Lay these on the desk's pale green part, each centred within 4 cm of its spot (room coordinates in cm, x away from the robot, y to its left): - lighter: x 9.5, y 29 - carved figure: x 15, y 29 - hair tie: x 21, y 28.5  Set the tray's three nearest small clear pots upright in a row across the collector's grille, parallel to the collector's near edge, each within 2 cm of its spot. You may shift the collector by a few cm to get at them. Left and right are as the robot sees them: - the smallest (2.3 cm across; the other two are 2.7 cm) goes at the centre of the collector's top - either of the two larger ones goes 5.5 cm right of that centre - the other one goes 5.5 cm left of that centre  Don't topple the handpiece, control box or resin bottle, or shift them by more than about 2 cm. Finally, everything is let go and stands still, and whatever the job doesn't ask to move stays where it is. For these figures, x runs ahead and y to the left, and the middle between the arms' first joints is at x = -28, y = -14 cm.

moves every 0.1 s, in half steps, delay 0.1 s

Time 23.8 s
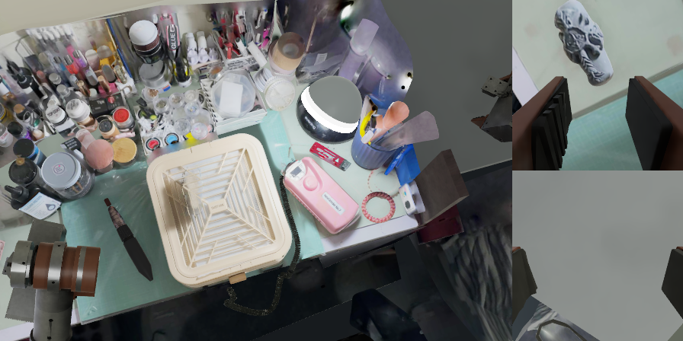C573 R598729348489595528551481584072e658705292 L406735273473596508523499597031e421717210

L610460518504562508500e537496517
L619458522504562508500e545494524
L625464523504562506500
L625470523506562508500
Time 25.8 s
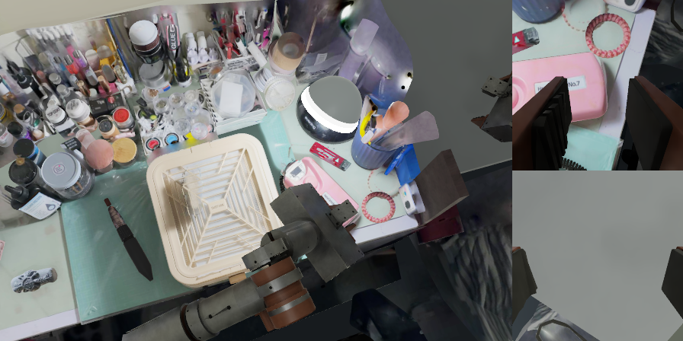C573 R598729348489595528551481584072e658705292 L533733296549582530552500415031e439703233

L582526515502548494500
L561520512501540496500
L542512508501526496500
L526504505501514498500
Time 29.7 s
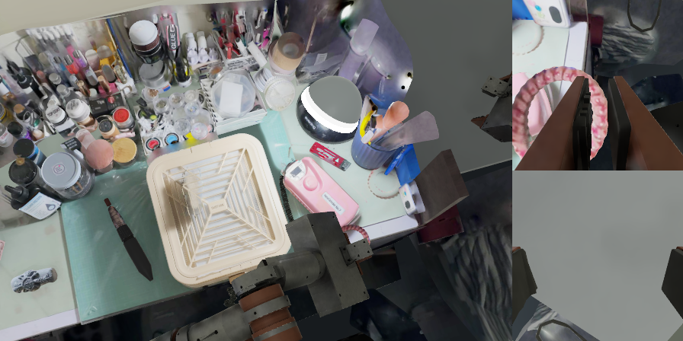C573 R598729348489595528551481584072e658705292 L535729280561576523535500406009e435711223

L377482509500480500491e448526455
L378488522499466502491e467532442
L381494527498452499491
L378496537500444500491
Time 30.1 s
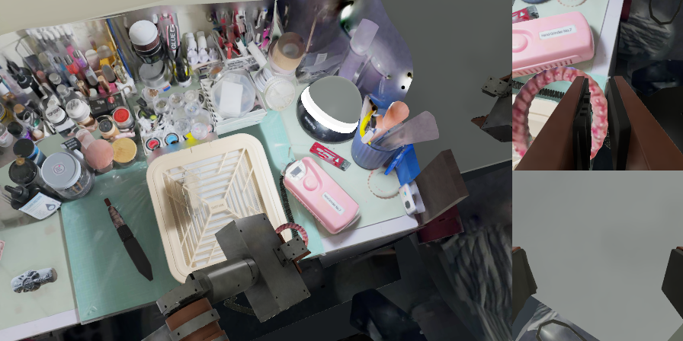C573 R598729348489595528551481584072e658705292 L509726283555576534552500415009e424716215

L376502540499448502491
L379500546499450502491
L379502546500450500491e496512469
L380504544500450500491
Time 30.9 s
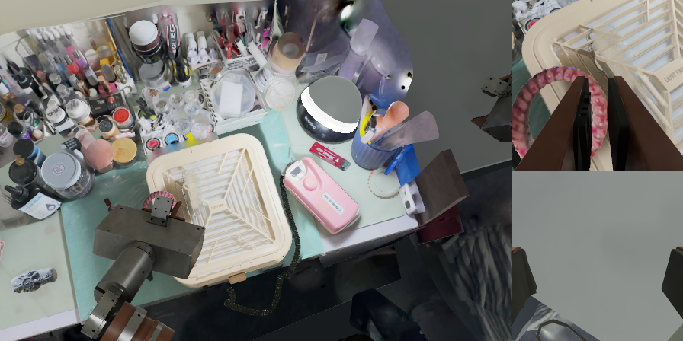C573 R598729348489595528551481584072e658705292 L455726300513577563598500479009e419721201

L373514501498454499492
L372516490498454499492
L373522476498448499492
L376524468498446499492e520510465
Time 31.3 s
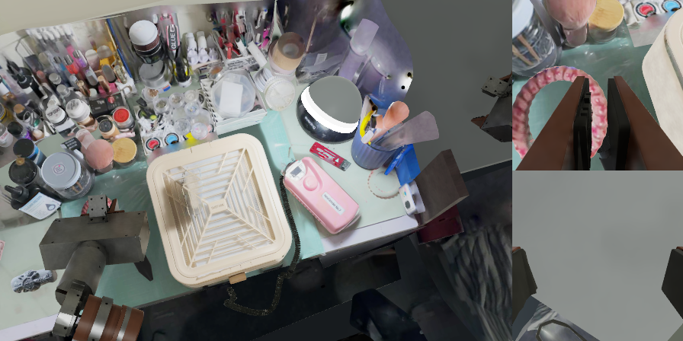C573 R598729348489595528551481584072e658705292 L428729300490578562599500515009e418722197

L385530465497450501492
L393534468498454499492
L413542475498462499492
L429544480498466499492
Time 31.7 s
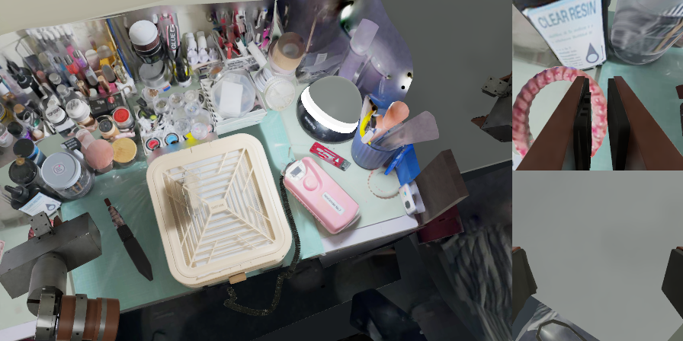C573 R598729348489595528551481584072e658705292 L404736293469578554587500550009e421723191

L454536486498476499492
L473528491500486500492
L487526495
L491526497
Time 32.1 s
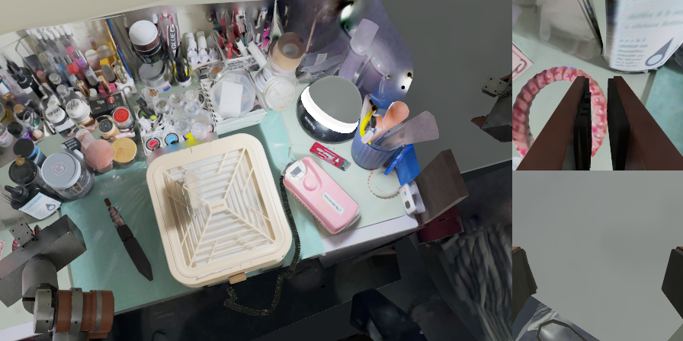C573 R598729348489595528551481584072e658705292 L395743291462579548578500562009e422724188

L496524499
L498522499
L499512497500500500521
L499504497500500500521
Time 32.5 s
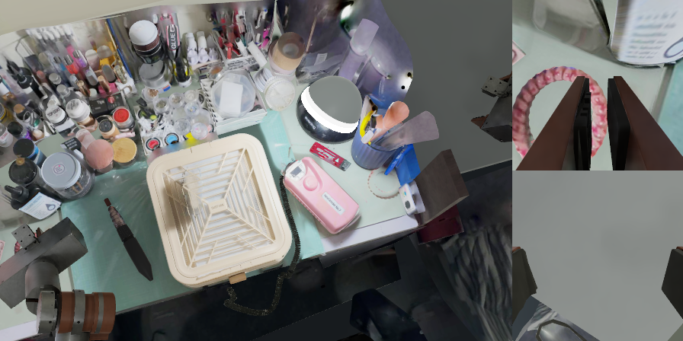C573 R598729348489595528551481584072e658705292 L394748290461579548578500562013e422724186

L500500500500500500512
hold
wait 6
L500490500
L500480500
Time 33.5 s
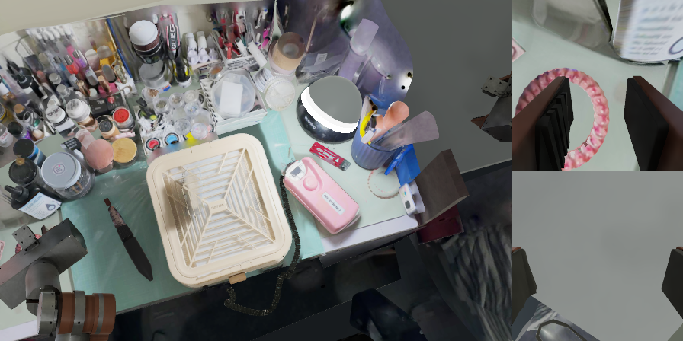C573 R598729348489595528551481584072e658705292 L394748290461579548578500563030e421724185

L503472503
L509468503
L527464509500510500500
L544464515500518500500
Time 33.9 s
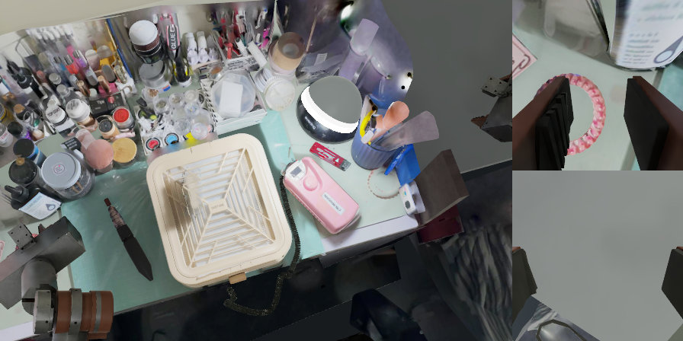C573 R598729348489595528551481584072e658705292 L395743290462579548579501562030e422724188

L570462524502526501519
L592462529502532501519
L609462533502536501505
L619460534502540501500
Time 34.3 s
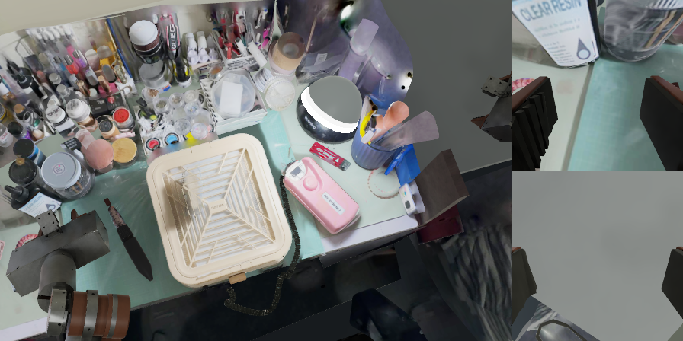C573 R598729348489595528551481584072e658705292 L411735295472578555590501544049e423723193

L625464536502542501500e500490544
L624468538502540501500e498486548
L622474539502542501500
L624480538503546499500
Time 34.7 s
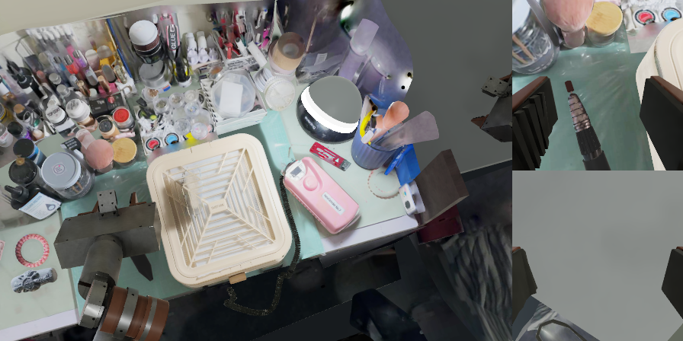C573 R598729348489595528551481584072e658705292 L438728303490578562599501515049e425721202

L624486538503548499500
L626492541502550501500
L626496541504550501500e485474556
L624496538504550499500e483468562
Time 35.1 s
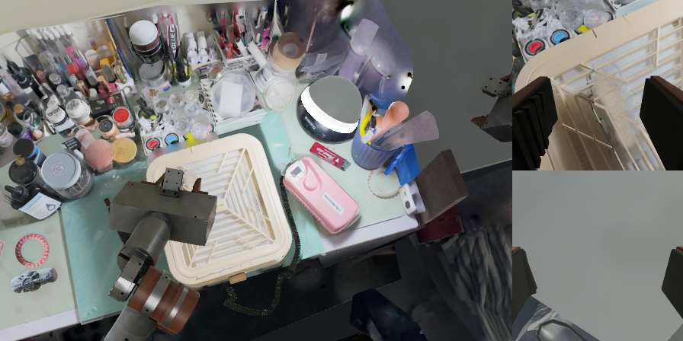C573 R598729348489595528551481584072e658705292 L466726311514577562598500478049e426717212

L620500539502552501500
L622502539503552499500
L622506539503554499500
L621512537503556499500
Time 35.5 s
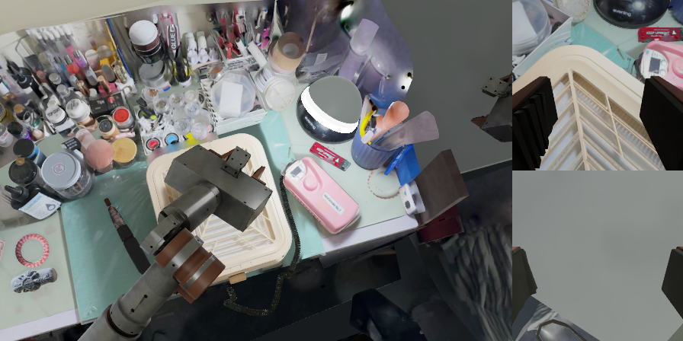C573 R598729348489595528551481584072e658705292 L493727319538575553581500441049e425709225

L616522537501536498500
L612532538500518500500e551452555
L598534529500512500500e543454546
L576532524501510503500
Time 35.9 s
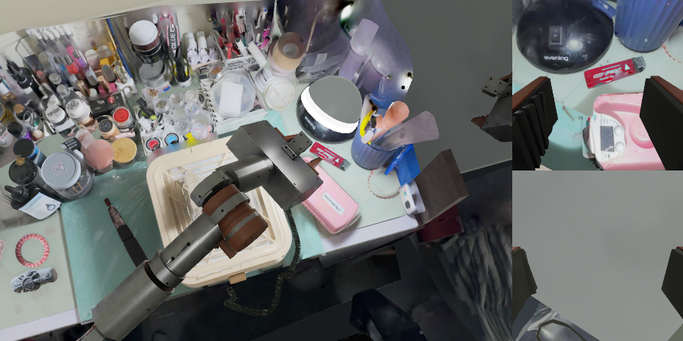C573 R598729348489595528551481584072e658705292 L517733327551575543564500424049e433700237

L552522515499506502500
L533512509500504500500
L515506505e497486514
L502502501e488490511
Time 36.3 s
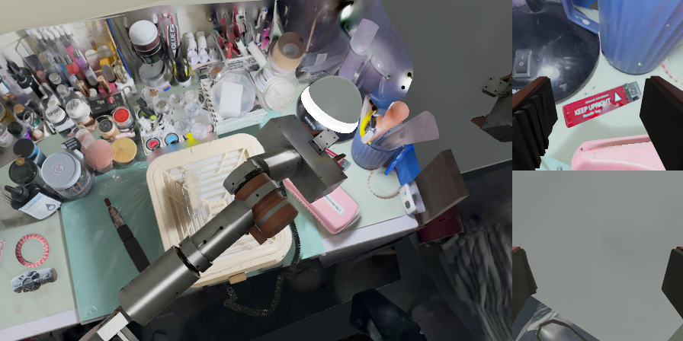C573 R598729348489595528551481584072e658705292 L527737330552575541561501421049e439695241

hold
hold
hold
hold
L504510501500500500478
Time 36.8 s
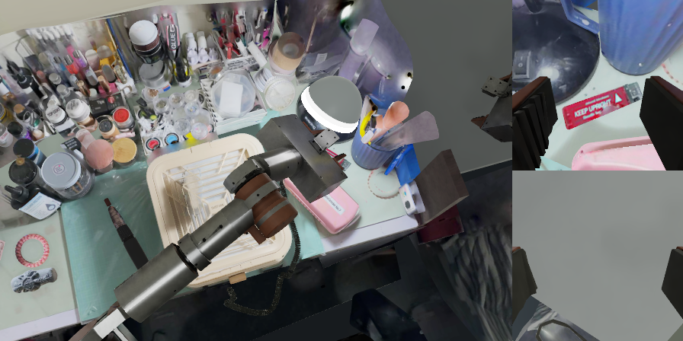C573 R598729348489595528551481584072e658705292 L527737330552575541561501421049e438694243

L509518505498498499478
L513534506498498499494
L518544510500498500500
L511538506
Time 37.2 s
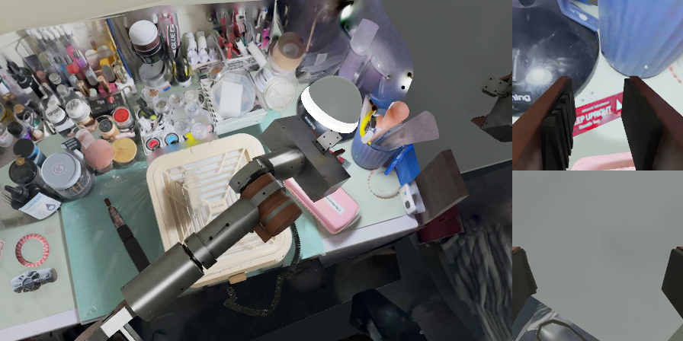C573 R598729348489595528551481584072e658705292 L529742331552575541562500421026e440693243

L504524499e499496504
L502516501e492496506
L498514499
L500506500
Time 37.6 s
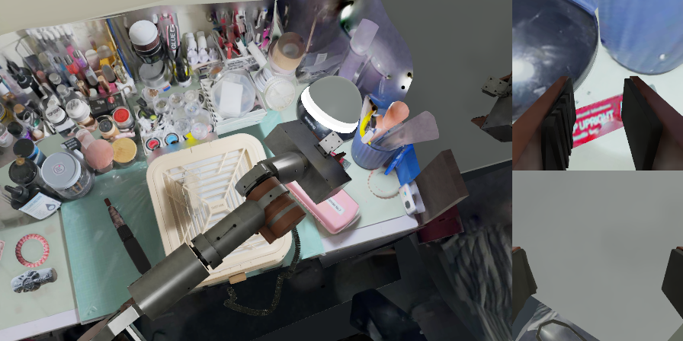C573 R598729348489595528551481584072e658705292 L530747332552575541562500421026e441693243

hold
hold
hold
L503502491501498498500
L506504481501496498500
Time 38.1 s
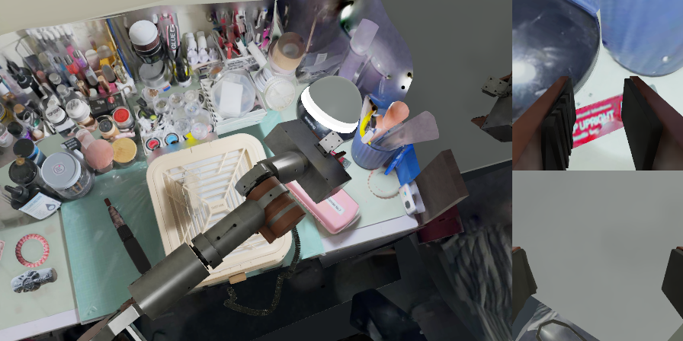C573 R598729348489595528551481584072e658705292 L531747332552574542562501422026e442693242

L517506470501494498500
L529502465501492498500
L533502465501492498500
L535504465501492496500
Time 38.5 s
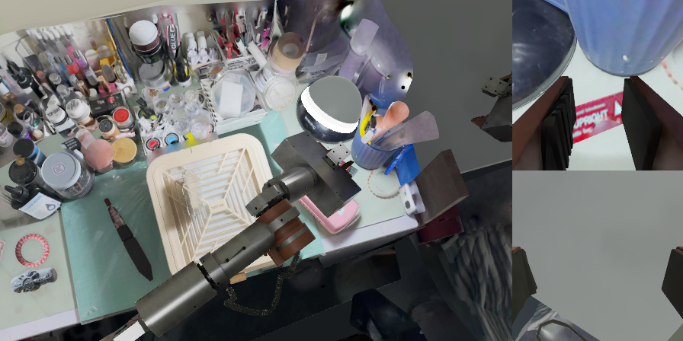C573 R598729348489595528551481584072e658705292 L535747327551573546566501425026e443698238

L534504467503490497500
L534502467503490499500
L535504465501490498500
L536504468501488496500
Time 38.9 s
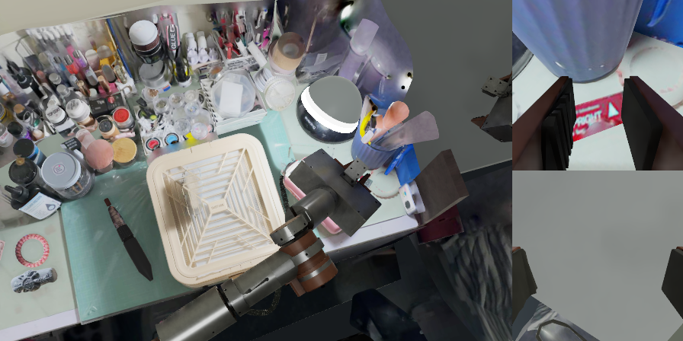C573 R598729348489595528551481584072e658705292 L542747320549571551571501430026e449703231

L536502470501486496500
L534502469503484499500
L527502475503486499500
L519504481501490498500
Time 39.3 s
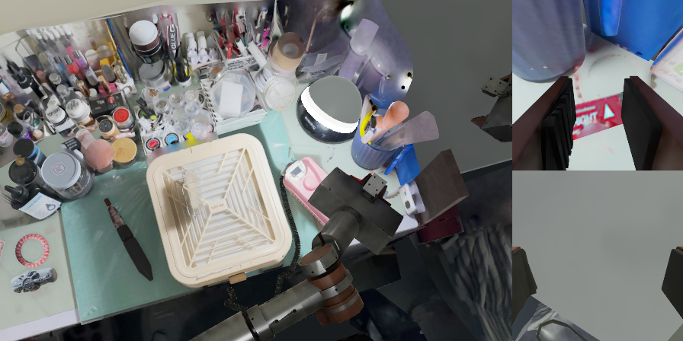C573 R598729348489595528551481584072e658705292 L549747314544569557579501438026e455705225

L510502491
L503502497
hold
hold
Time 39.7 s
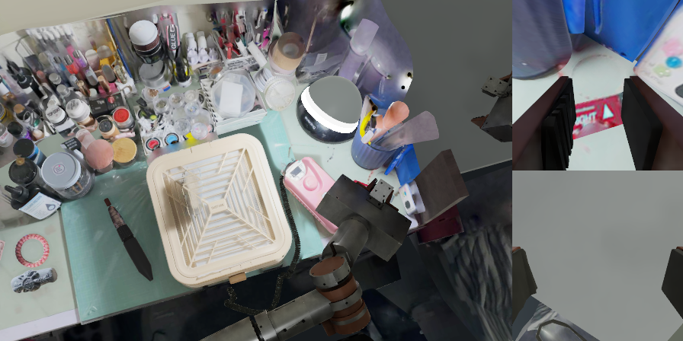C573 R598729348489595528551481584072e658705292 L551747313543569559581500441026e456705225

L498492499
L500482500
L498474499500502500532
L494468500500504500532
L492476499500518500513
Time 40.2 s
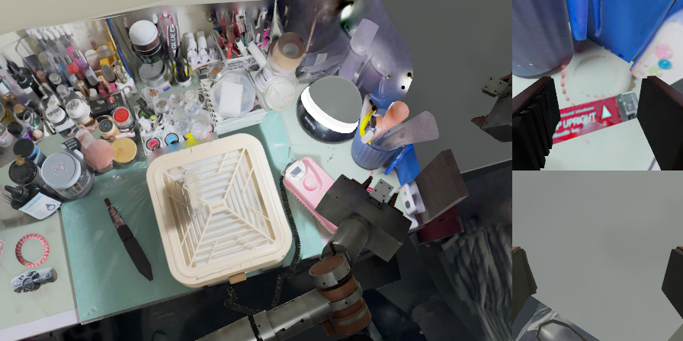C573 R598729348489595528551481584072e658705292 L550744312543570557580499441052e455705226

L494486500500532500500e466496518
L485488501501540503500e454488531
L484484499499548502500
L482486504499544502500
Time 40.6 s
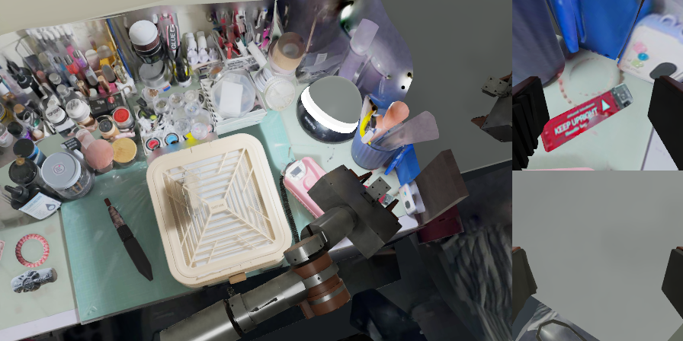C573 R598729348489595528551481584072e658705292 L549741310556570544562500421058e447703232

L483486507500534500500e472474533
L489492502500522500500e492490510
L494496500498512499500
L498498499500506500500
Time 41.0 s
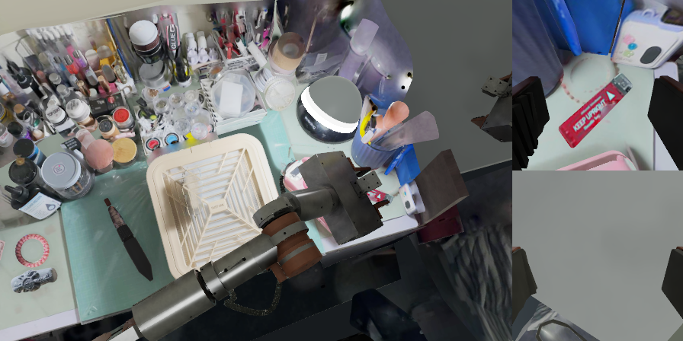C573 R598729348489595528551481584072e658705292 L546739311564570530542500409058e441698239

L499498504
hold
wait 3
L504510501501504498500
L507520504502508494500
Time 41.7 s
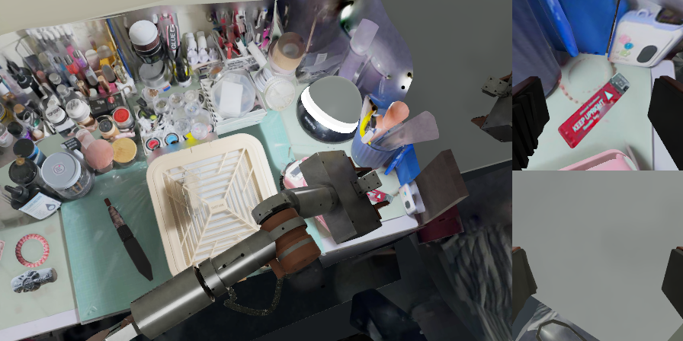C573 R598729348489595528551481584072e658705292 L546739311565570529540500408058e440697239

L511536506503506492500
L514546509502506494500e521508488
L511538504
L508524501
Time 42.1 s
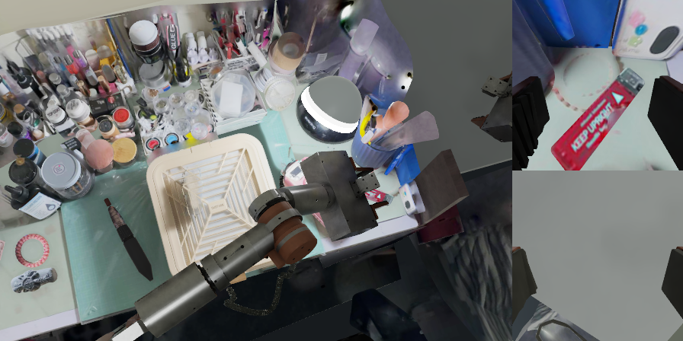C573 R598729348489595528551481584072e658705292 L548746313569567527535501406058e442698239

L503516499
L500512500
L499504504500500500460
L498500506500500500460
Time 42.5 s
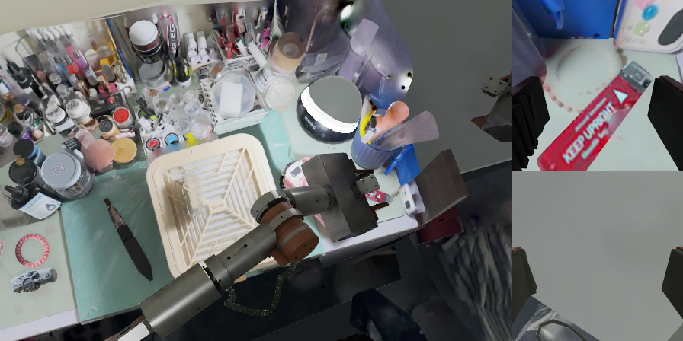C573 R598729348489595528551481584072e658705292 L549749313570567526535501406049e444698238

L499498508500500500462
L499498510500500500480
L501498509500500500481
L503500510500500500481
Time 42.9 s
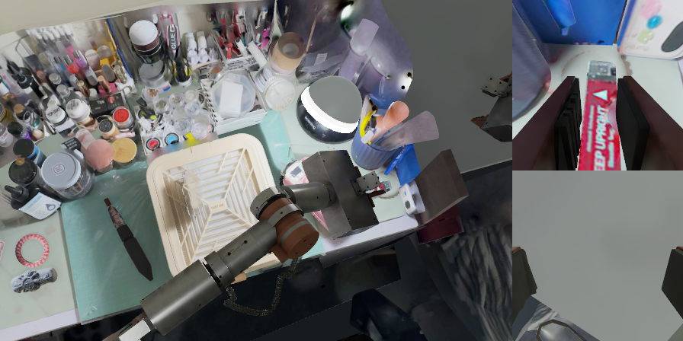C573 R598729348489595528551481584072e658705292 L549749314570566526535500406019e444697239

L503500505
hold
hold
hold
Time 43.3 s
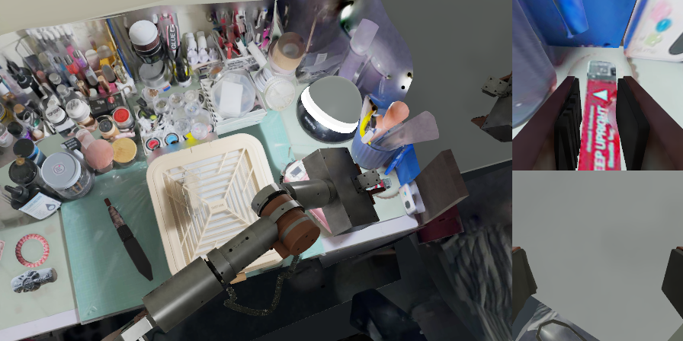C573 R598729348489595528551481584072e658705292 L550749315570566526535500406019e445696240

L498492506
L498484512
L495476509499498502490
L493474502499496504490
L491472497494486513490
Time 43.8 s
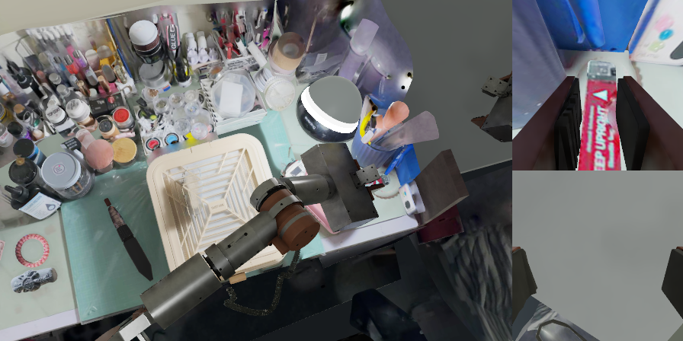C573 R598729348489595528551481584072e658705292 L549746316569568527536500407019e445695241

L488470492487476521490
L484458486487470527490
L477450480486468529490
L448446466488464521490
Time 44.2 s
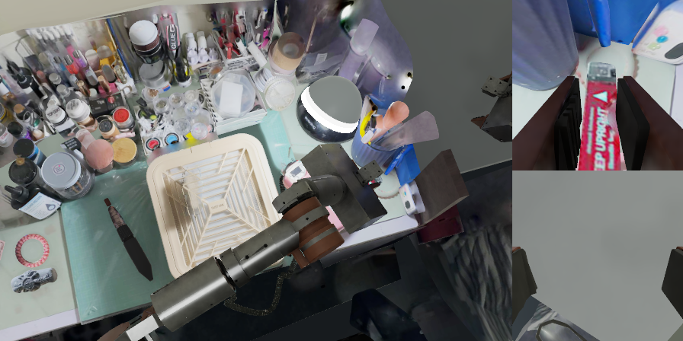C573 R598729348489595528551481584072e658705292 L544739314550581530554498416019e447693241

L416448455492460518490
L395464449505456504490
L393466449520456490490
L382482443518460489490e442594402
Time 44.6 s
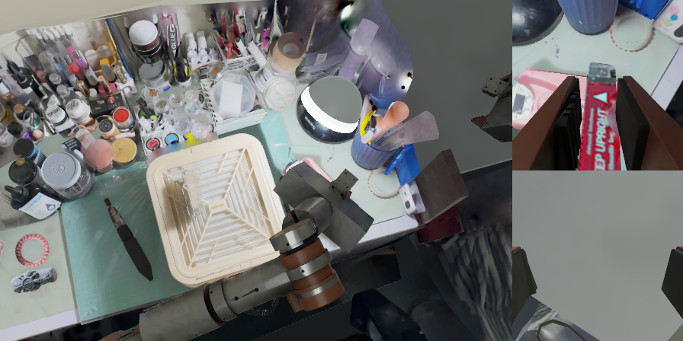C573 R598729348489595528551481584072e658705292 L526727305532584544578502438019e443699237

L382484443516462491490e458584395
L381488447515460488490
L382490449517460489490
L378494456513454492490e489554382
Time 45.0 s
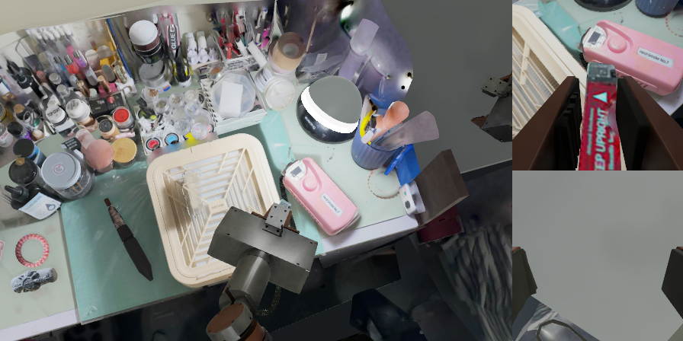C573 R598729348489595528551481584072e658705292 L500723295522574563594502465019e432715216

L376498460510450495490e516548379
L382506468506442496490
L385508478503438499490
L393510487502438501490
